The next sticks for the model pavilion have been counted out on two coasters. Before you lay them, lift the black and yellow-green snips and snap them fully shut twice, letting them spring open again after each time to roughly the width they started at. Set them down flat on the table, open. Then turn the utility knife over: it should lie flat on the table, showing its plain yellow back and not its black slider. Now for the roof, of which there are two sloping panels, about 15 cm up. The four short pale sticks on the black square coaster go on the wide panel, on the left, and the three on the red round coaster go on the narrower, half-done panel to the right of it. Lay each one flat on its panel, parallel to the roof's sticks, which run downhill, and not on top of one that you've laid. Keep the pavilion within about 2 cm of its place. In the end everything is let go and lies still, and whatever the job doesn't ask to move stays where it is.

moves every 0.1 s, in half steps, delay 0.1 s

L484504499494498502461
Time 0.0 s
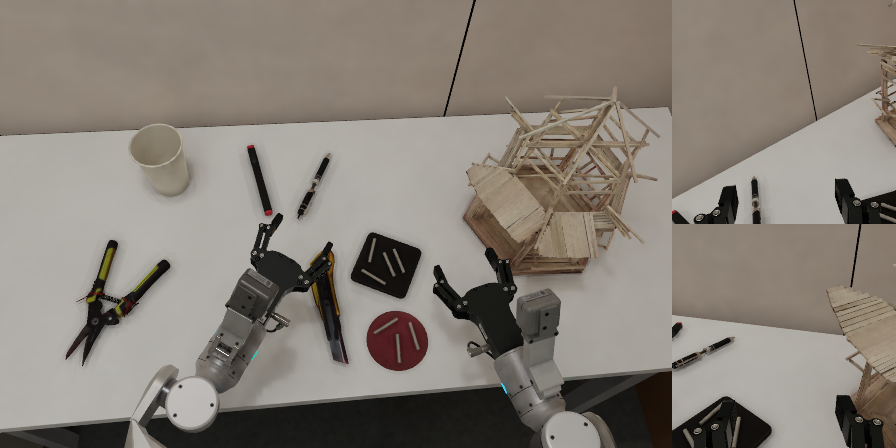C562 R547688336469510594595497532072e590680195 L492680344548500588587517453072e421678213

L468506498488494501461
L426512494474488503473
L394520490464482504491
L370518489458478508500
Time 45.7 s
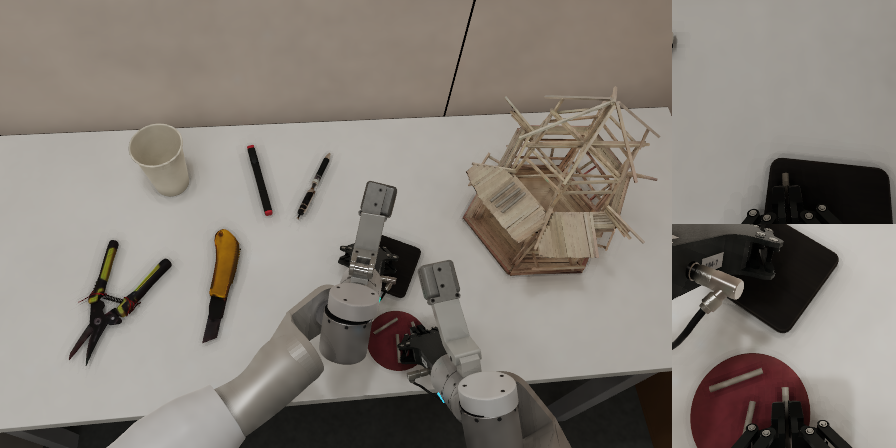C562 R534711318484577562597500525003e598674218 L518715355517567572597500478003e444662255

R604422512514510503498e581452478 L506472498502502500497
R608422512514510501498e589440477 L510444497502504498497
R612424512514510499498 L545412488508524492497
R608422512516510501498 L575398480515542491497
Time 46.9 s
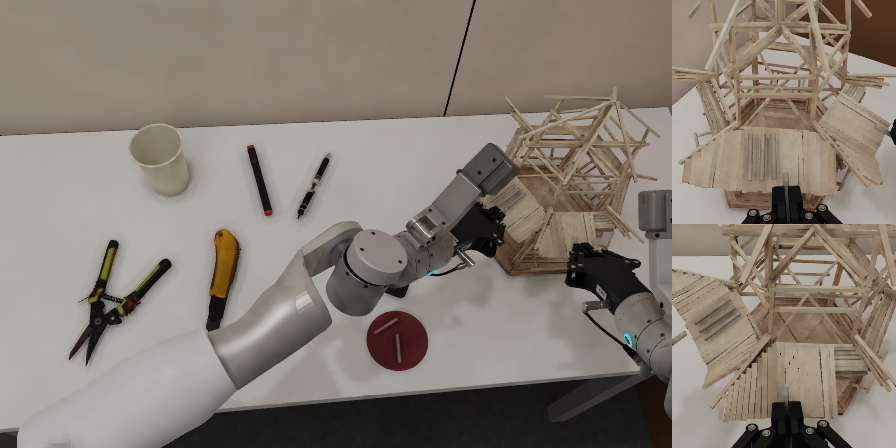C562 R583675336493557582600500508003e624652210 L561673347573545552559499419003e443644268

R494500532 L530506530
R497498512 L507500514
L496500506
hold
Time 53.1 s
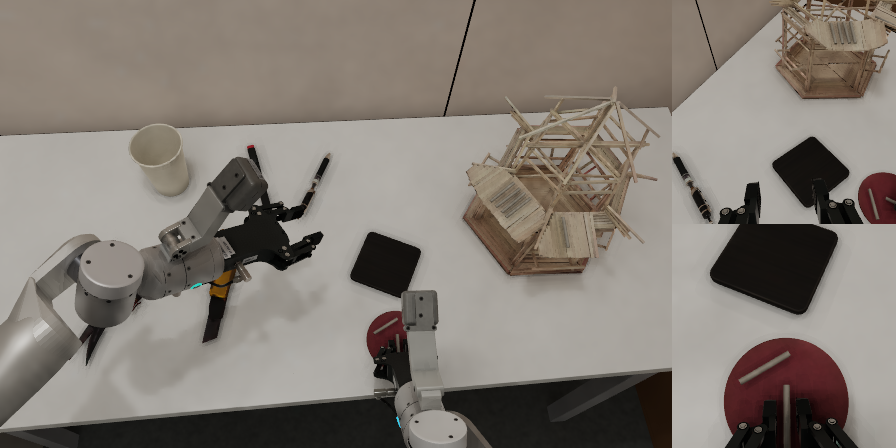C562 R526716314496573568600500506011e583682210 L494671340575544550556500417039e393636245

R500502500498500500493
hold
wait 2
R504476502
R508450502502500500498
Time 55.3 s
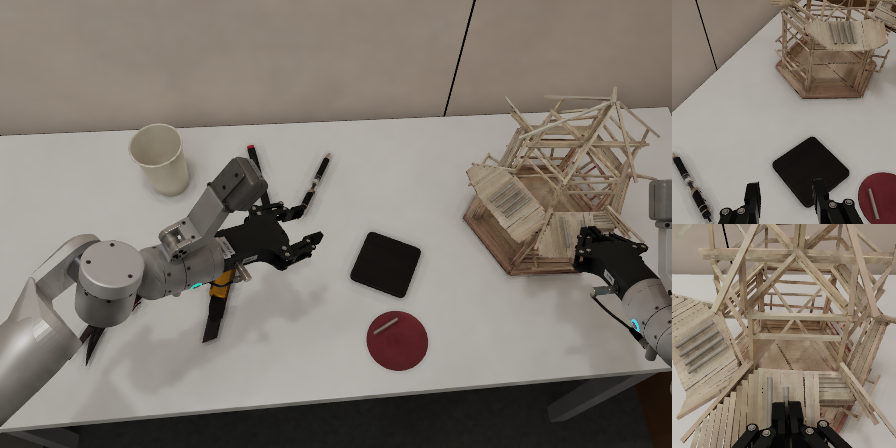C562 R587675341492553585600500510003e621656210 L494671340575544550556500417039e393636245

hold
hold
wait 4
R498508508
R497518516502498500498
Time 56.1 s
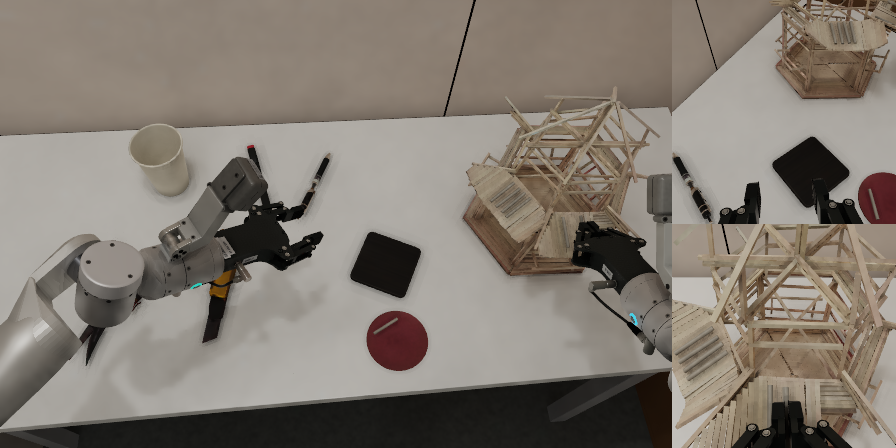C562 R587675342492553585600500510003e621656212 L494671340575544550556500417039e393636245

R497522516
R499520510
R500510504
hold
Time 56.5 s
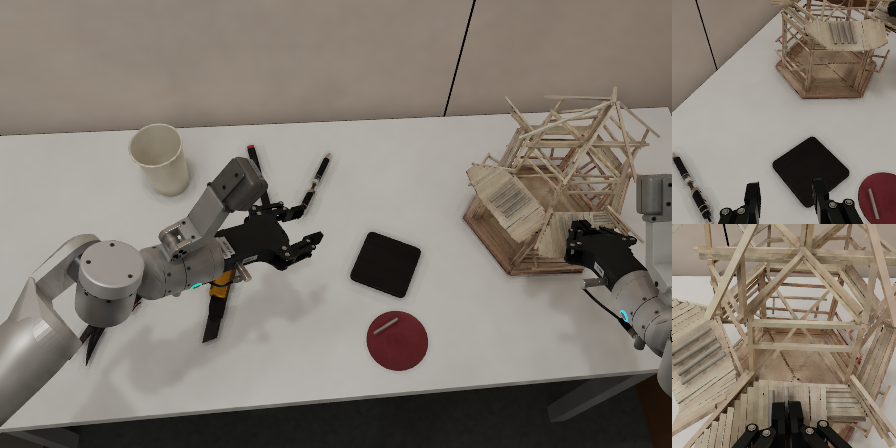C562 R586678344491552585599500511003e620657213 L494671340575544550556500417039e393636245

R500498500500502500514
R502496500500502500507
R498496500
hold
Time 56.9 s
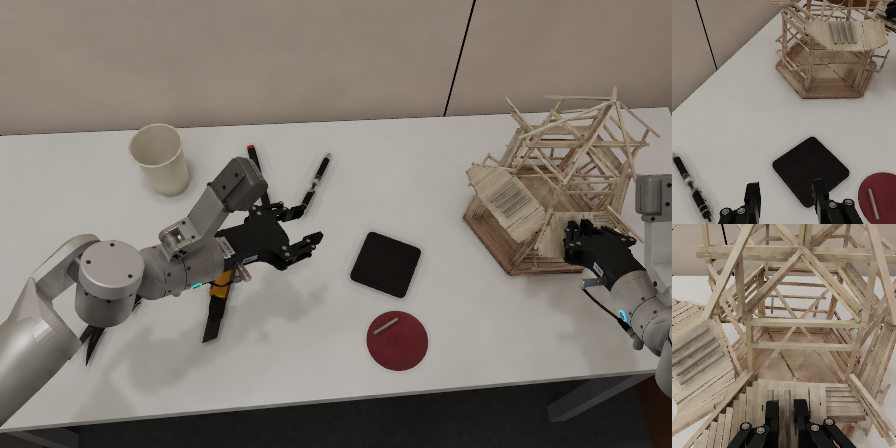C562 R586678345491552585599500510010e620657213 L494671340575544550556500417039e393636245

hold
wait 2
R503486490
R503472480500498500500
R507476436498484496500
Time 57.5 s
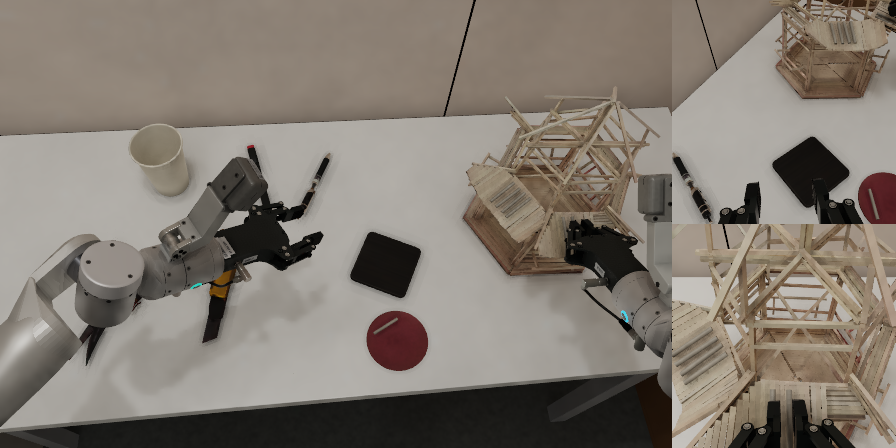C562 R586676343491552585599500510009e621655211 L494671340575544550556500417039e393636245

R510484396496474492500
R482514395493462486506
R445536411491454481506
R411558439489448481500
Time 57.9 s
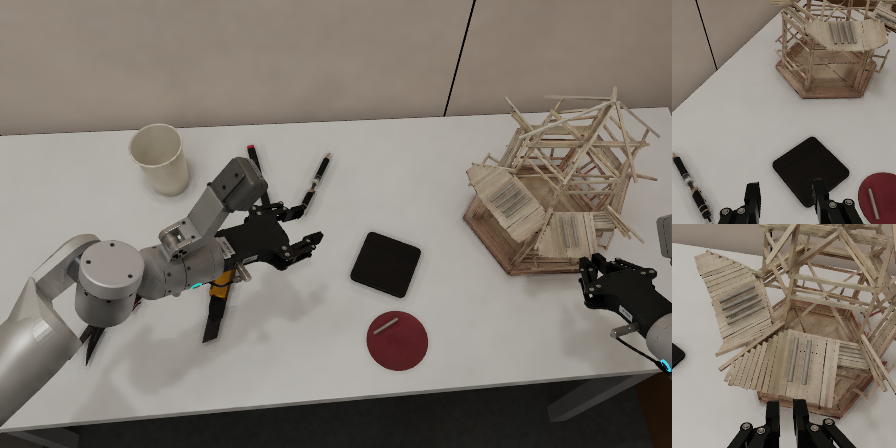C562 R583674327476555580595495532012e630642200 L494671340575544550556500417039e393636245

R386566460489442481500
R379568471489440481500
R379562475491440481500
R383556484491440483500
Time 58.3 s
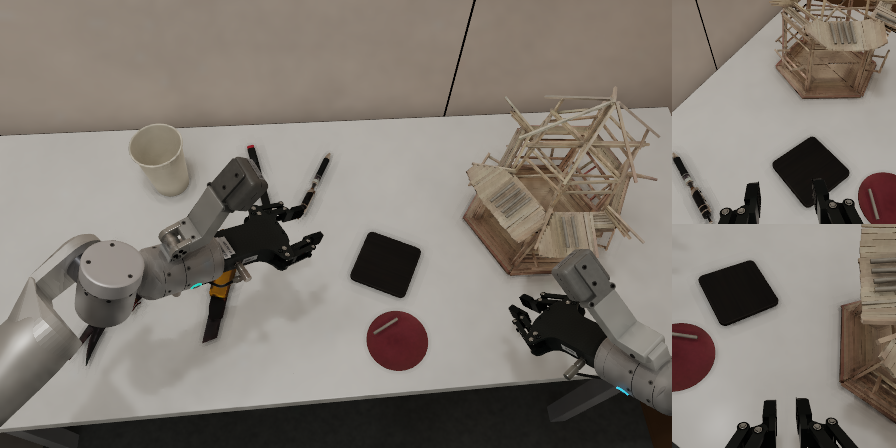C562 R560688317454565561572487568014e631639207 L494671340575544550556500417039e393636245

R388554488491440483500
R406546499491438481500
R416540503491434481500
R435534519491434479500
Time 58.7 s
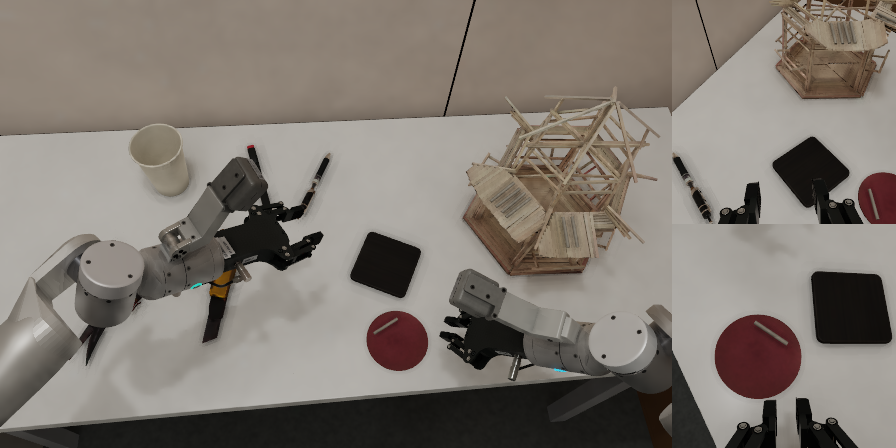C562 R538699314442576531532486594014e622647226 L494671340575544550556500417039e393636245

R445530525491432479500
R458524534491432479500
R468522536489434477500
R476518535491446479500
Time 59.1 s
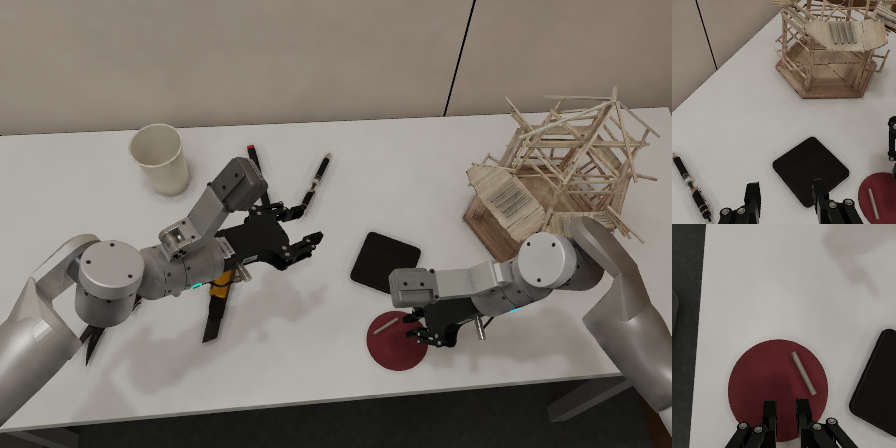C562 R527706317447585496480492598014e606645250 L494671340575544550556500417039e393636245

R480514531495454484500e405412593
R497512524497470488500
R509508523501482488500
R508506508498492494500
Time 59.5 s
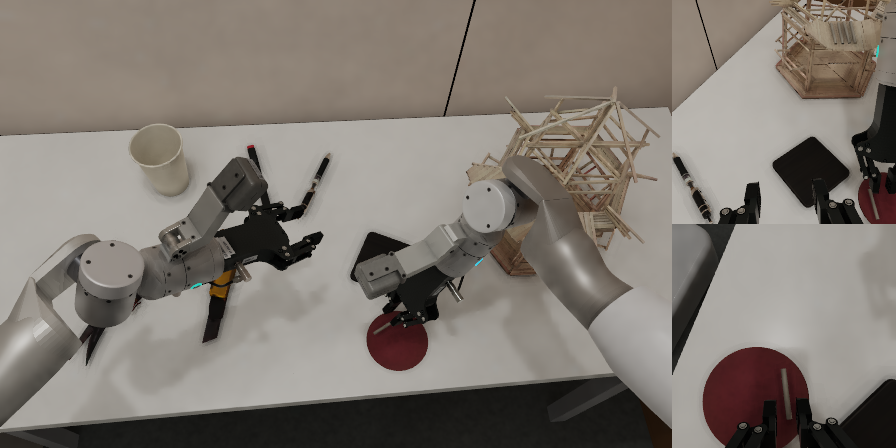C562 R523708321458588478452499588014e589633267 L494671340575544550556500417039e393636245

R506504504
R506502502
hold
hold
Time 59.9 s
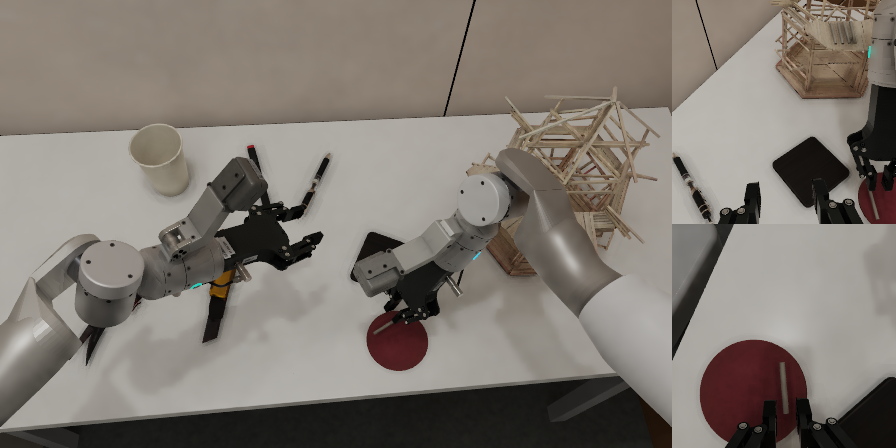C562 R523708322460589477450500587014e586631269 L494671340575544550556500417039e393636245

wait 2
R494512496
R488524493
R485538487500502498500
R483544487e490502503
R487534489e490494505
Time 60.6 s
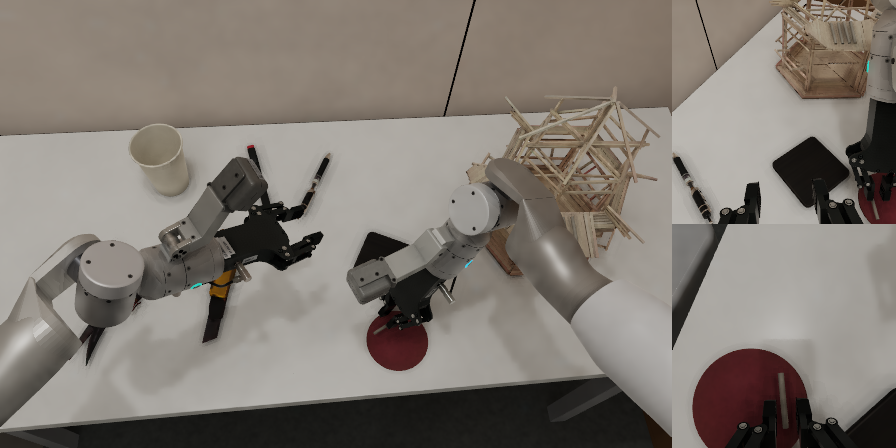C562 R520713320460589477451500587014e585632269 L494671340575544550556500417039e393636245

R500522496
R504510502502500498486
R500506500502500500486
R500504498500500500493
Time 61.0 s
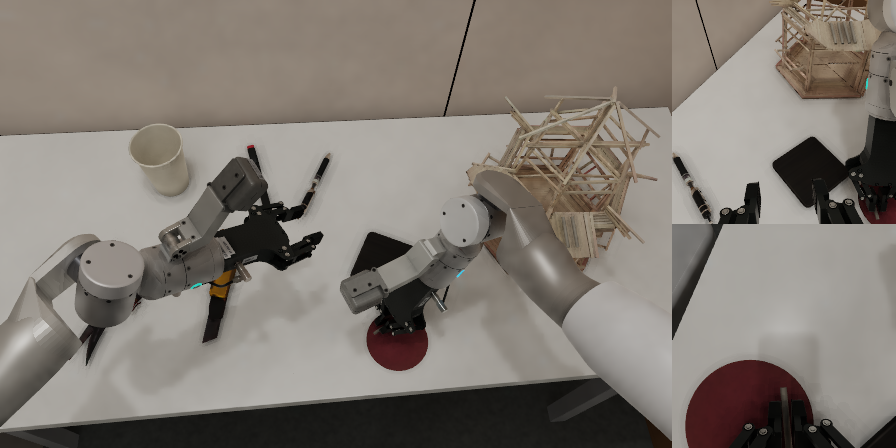C562 R519717320460589478451500587005e583631269 L494671340575544550556500417039e393636245

R504504500e498492504
R504502500e498492504
R504504500
hold
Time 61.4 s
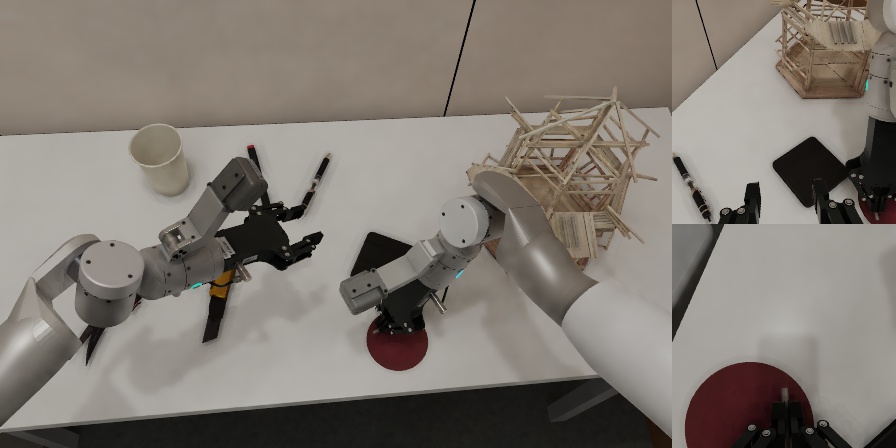C562 R519717319460589478451500587003e583631269 L494671340575544550556500417039e393636245

hold
hold
hold
hold
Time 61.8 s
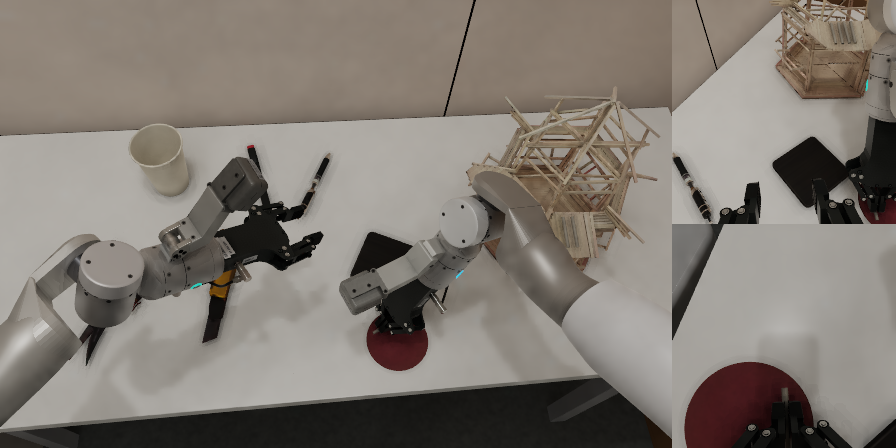C562 R519717319460589478451500587003e583630269 L494671340575544550556500417039e393636245

hold
R504478500
R506456498500504500498
R516446495504530506498
R529452490505554510498
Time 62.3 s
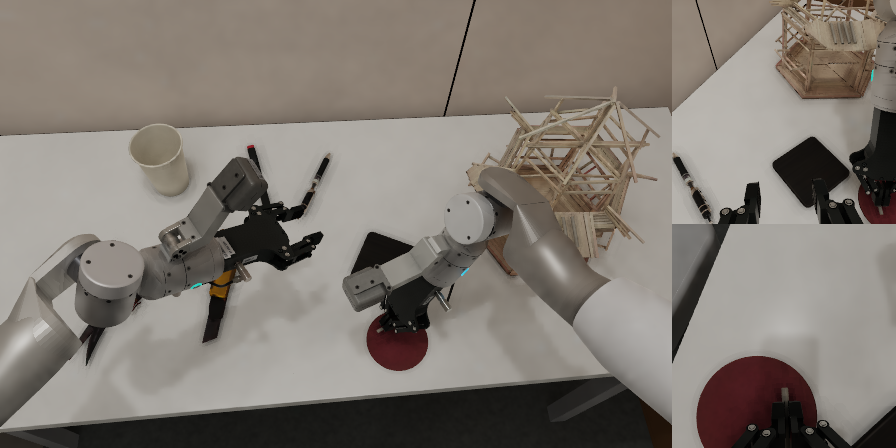C562 R521713319459589480456500590003e589628267 L494671340575544550556500417039e393636245

R545460478505564510498e634476429
R539460474505566512498e617484418
R547460477505564510498
R551460479505564512498
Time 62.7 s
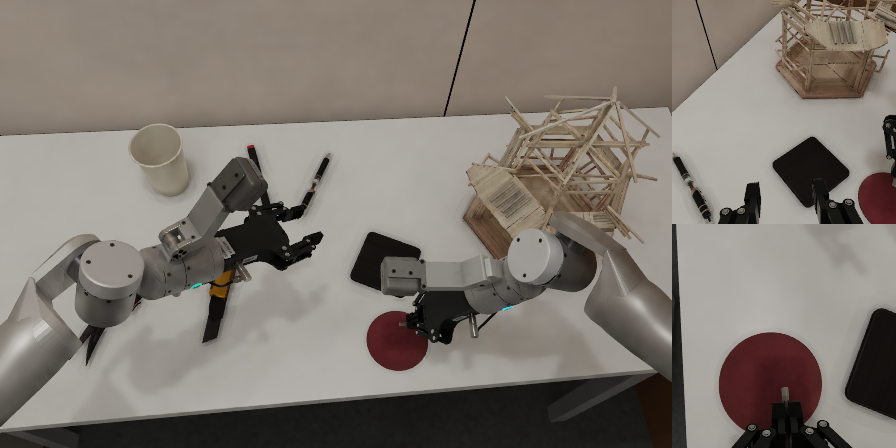C562 R530706318450586506503494600003e612624254 L494671340575544550556500417039e393636245

R559456487505562512498
R569456492503560510498
R580450500503560510498
R590446507505558510498
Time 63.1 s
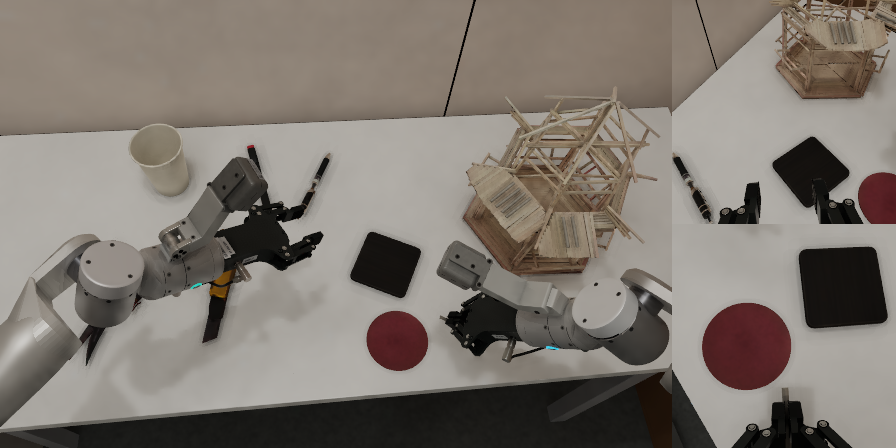C562 R544697317453582532548493587003e627623235 L494671340575544550556500417039e393636245

R603442516506556508498
R609440520506554508498
R613438524506554508498
R613438524506556508498
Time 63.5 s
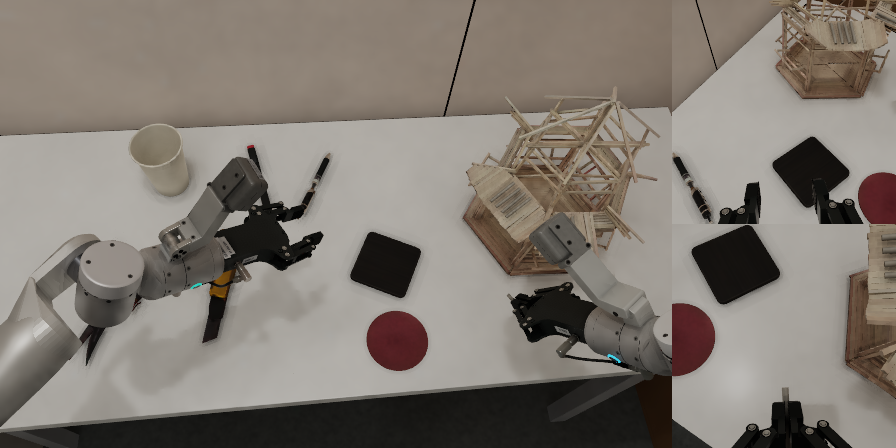C562 R566687320466578552580495560003e634619220 L494671340575544550556500417039e393636245

R609440530506554508498
R604442536506552508498
R568460568506546506498
R533478596506542506498
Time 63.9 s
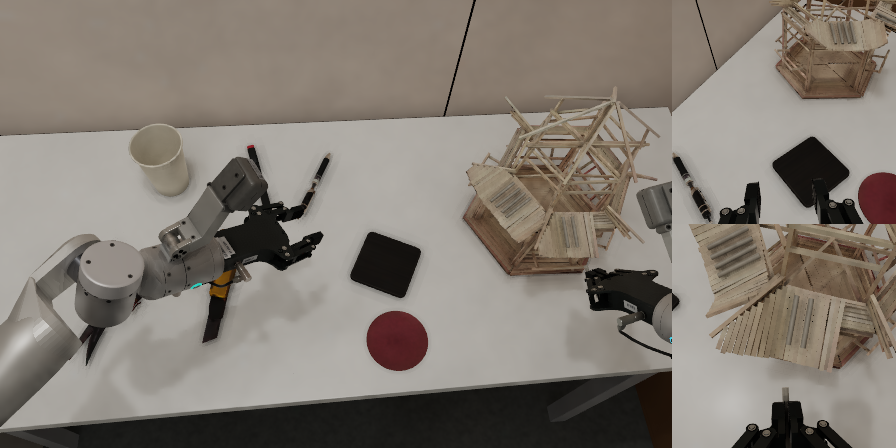C562 R589677327485575564597498525003e635616214 L494671340575544550556500417039e393636245

R495492588504526506498e478548577
R492496568502516504498e477544559
R492502534500508504498
R493500512
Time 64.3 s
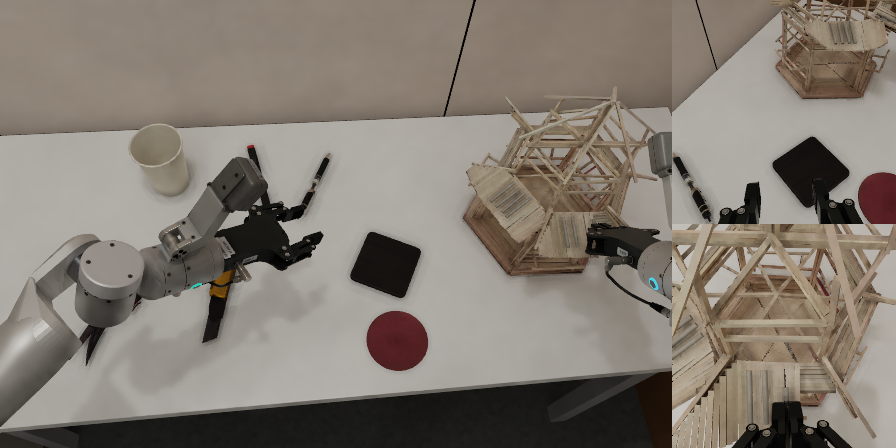C562 R591676341495574567600500507003e632623225 L494671340575544550556500417039e393636245

R496496502
R494496502
R494496502
R494496502
R496496502
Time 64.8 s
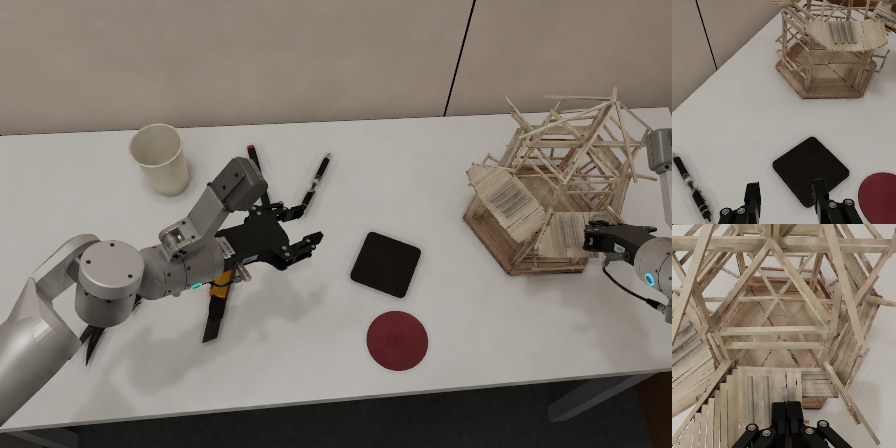C562 R590676342495574567600501506003e631623226 L494671340575544550556500417039e393636245

R498496500
R498498500
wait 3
R499508510
R497518518
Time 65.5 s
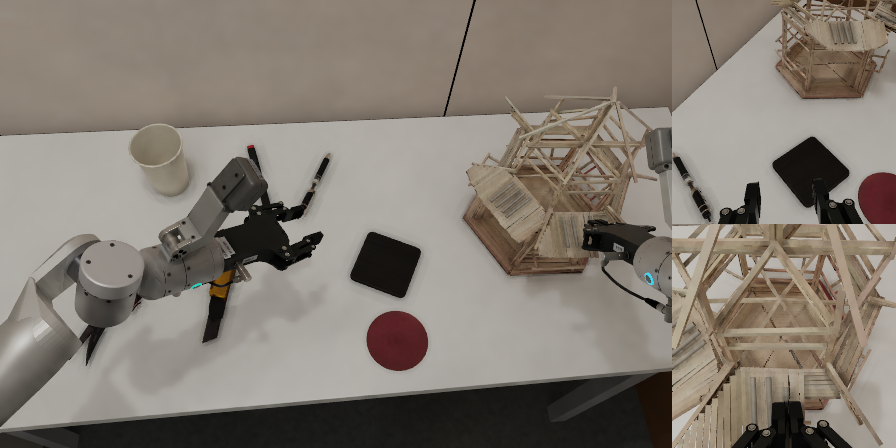C562 R590675343495574567600501506003e631624226 L494671340575544550556500417039e393636245

R497522516
R500522508
R502514504
R500510500
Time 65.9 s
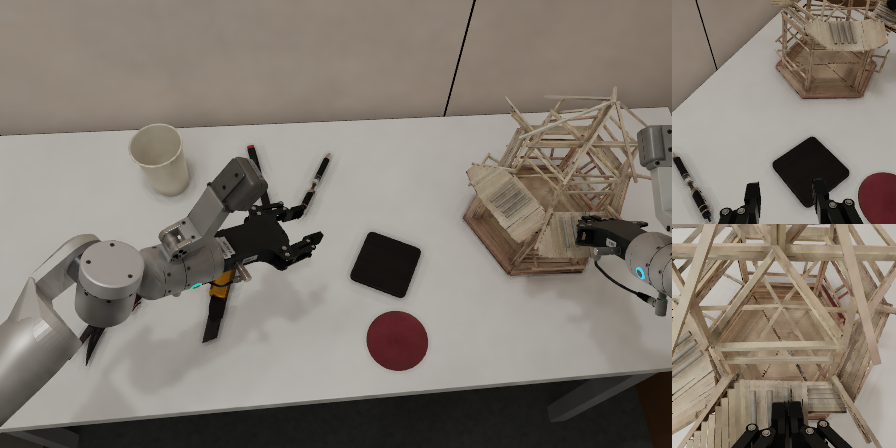C562 R590678345495574568600501506003e630625228 L494671340575544550556500417039e393636245

R500504498500500500514
R500502498500500498506
hold
hold
